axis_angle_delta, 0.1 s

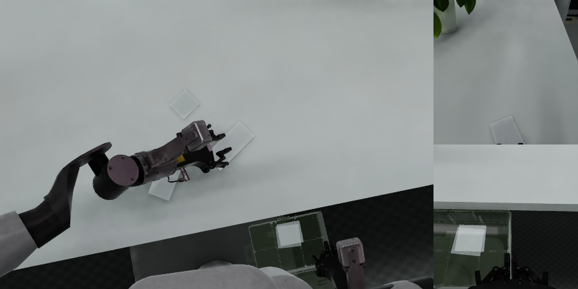R 71 -255 -18, 70 -1 -71, -1 -100 1, 1. L 324 -77 37, 16 -80 -57, -98 -21 2, 25. Camera 144 -29 1109, 17 -4 -99, -21 -98 0

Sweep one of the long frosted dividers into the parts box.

right position: 0.0 0.0 0.0; gripper: 0.0
left position: 0.5 0.5 -0.2; rotation: -0.02 0.60 0.80 0.9; gripper: 2.6
